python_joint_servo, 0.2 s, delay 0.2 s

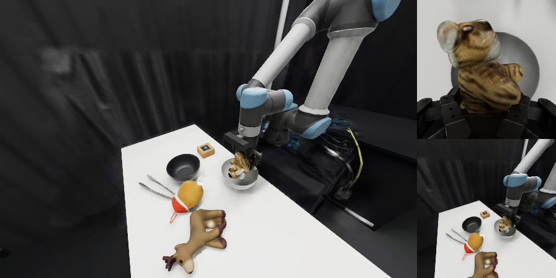R joints -186 -92 135 -133 -90 -10, 383 94 131, 1 1 -100, 7 -100 -1, 61. Camera 698 354 524, -40 -72 -56, -85 52 -6
arm.servo_j([-3.250, -1.612, 2.362, -2.327, -1.566, -0.176])
arm.gripper.move(0.061)

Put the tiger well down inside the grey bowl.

arm.servo_j([-3.305, -1.653, 2.405, -2.322, -1.567, -0.231])
arm.gripper.move(0.023)
